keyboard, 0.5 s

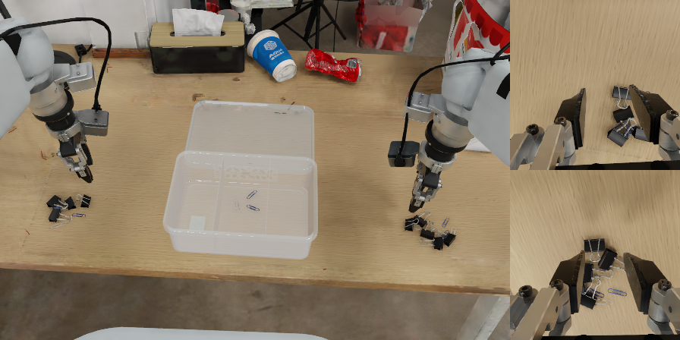R 310 797 621, -4 100 4, 30 -2 95, 36. L -312 792 685, 9 99 7, 20 5 -98, 38. Camera 865, 1 75 66, 100 -1 0

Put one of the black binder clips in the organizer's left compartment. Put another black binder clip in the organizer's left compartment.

R> d11 f5 s13 k2 q4 l2 L> a16 f6 s15 k2 e7 j3
